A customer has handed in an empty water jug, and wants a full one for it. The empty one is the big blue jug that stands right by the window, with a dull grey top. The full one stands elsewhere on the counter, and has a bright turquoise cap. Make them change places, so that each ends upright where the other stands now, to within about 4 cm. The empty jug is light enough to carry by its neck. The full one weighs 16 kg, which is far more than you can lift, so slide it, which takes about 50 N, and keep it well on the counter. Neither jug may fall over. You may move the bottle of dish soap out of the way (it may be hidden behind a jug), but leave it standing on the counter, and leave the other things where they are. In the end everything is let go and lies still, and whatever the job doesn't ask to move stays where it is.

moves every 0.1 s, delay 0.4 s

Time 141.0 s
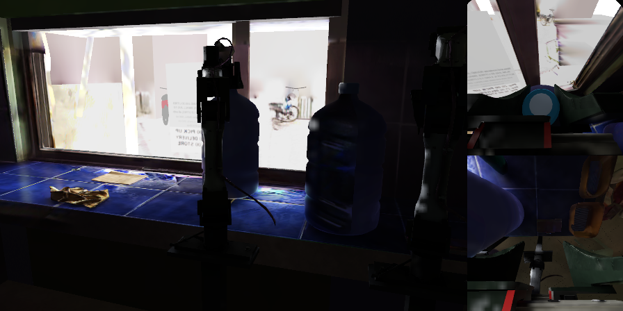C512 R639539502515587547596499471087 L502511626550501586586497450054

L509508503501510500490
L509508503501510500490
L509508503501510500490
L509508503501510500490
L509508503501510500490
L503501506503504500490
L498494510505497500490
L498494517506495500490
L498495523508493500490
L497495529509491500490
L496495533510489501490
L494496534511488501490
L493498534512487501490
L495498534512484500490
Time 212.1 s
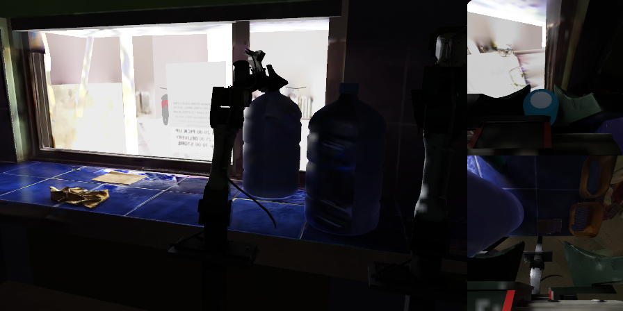C512 R639539502515587547596499471087 L547507620581467548549496413055

L535480500506493492490
L537480501506492492490
L541479505505492493490
L543480509505492494490
L545480511505492494490
L546481511505492494490
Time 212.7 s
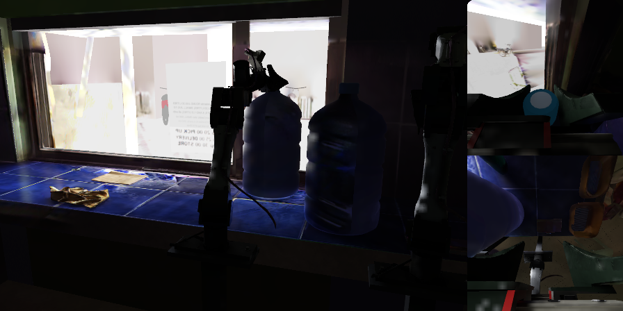C512 R639539502515587547596499471087 L547507621582467547549496413055

L546482512505491494490
L552482515505488492490
L562476526506477490490
L563473529507474488490
L555471533509467488490
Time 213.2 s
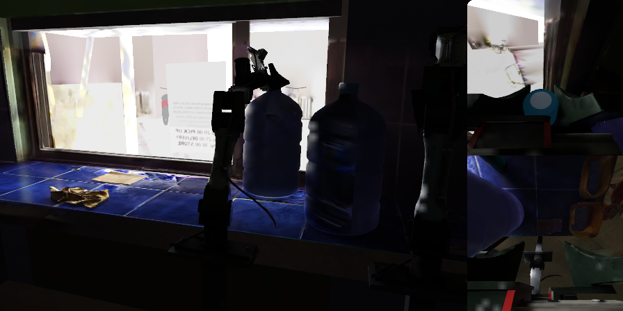C512 R639539502515587547596499471087 L549507621586473543543496410054

L555467536510459488490
L570464539509458487490
L571462534511461487490
L559463538511461487490
L570460541509458486490
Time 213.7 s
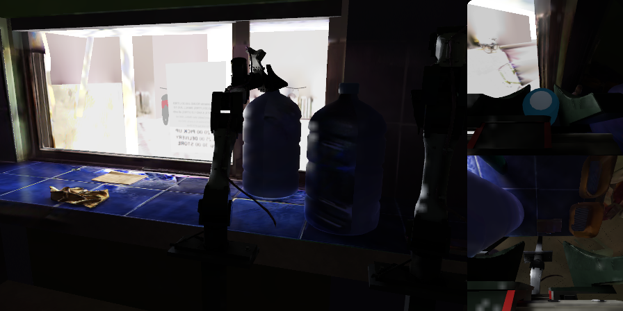C512 R639539502515587547596499471087 L548508620590477537538498407054

L557461537512457485490
L570458542509455483490
L571457541509456485490
L572454542511455483490
L500500500500500500490
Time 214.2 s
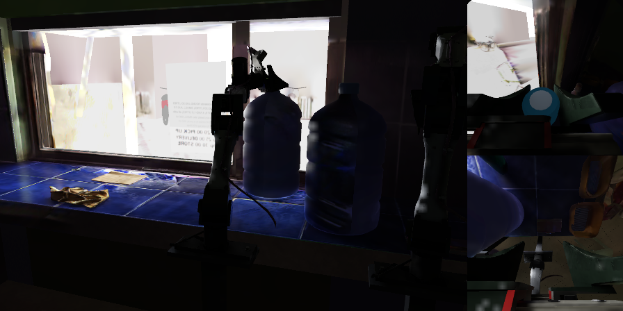C512 R639539502515587547596499471087 L549509620591478535535499406054

L500500500500500500490
L496499498
L495501499
L498501498
L498501498
